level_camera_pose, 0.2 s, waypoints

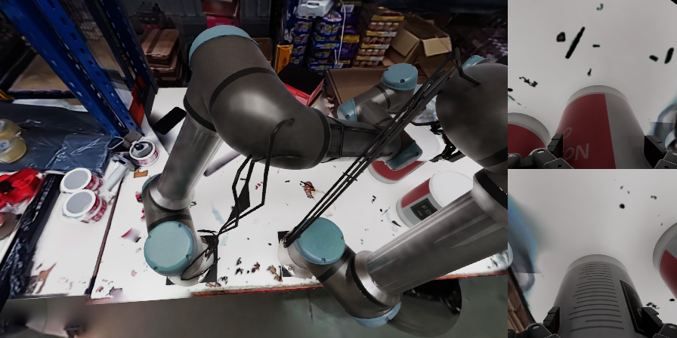R 630 610 448, -42 91 3, -7 0 -100, 88. L 496 613 457, 41 91 -3, 6 0 100, 88. Camera 757, 3 86 51, 100 -3 0
R658652362458591503493500400088 L624653364541591497506500600088

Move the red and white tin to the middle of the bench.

R656650362458591502494500400088 L625649364543590498506499600088
